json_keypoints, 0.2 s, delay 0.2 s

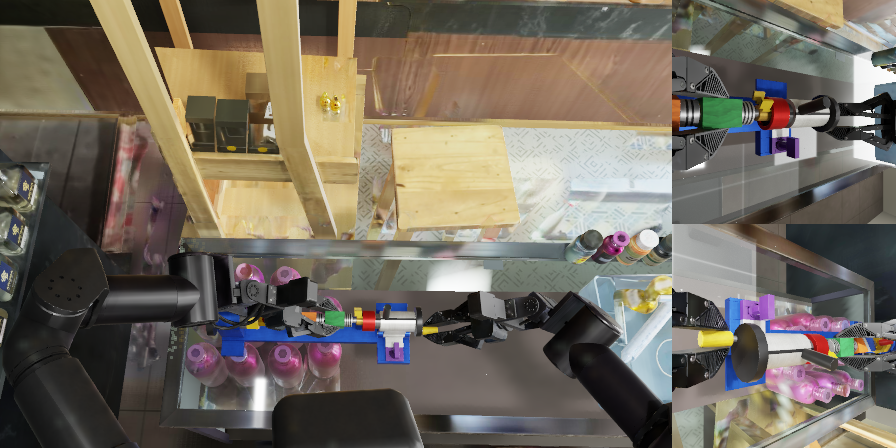R 346 -208 70, -1 71 -70, 100 1 0, 17. L 360 4 90, 1 -69 -72, -100 0 -1, 30. Camera 52 12 1342, 39 -1 -92, 2 -100 2
{"right": {"points": [346.5, -293.4, 154.7, 327.1, -208.2, 70.4, 364.1, -207.9, 70.3]}, "left": {"points": [358.3, 87.2, 176.6, 334.6, 3.9, 90.0, 384.4, 4.0, 90.5]}}

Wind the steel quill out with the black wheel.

{"right": {"points": [344.5, -293.4, 156.4, 333.7, -208.1, 72.1, 353.7, -208.0, 72.0]}, "left": {"points": [358.0, 87.2, 176.4, 349.3, 3.9, 89.9, 369.3, 3.9, 90.1]}}
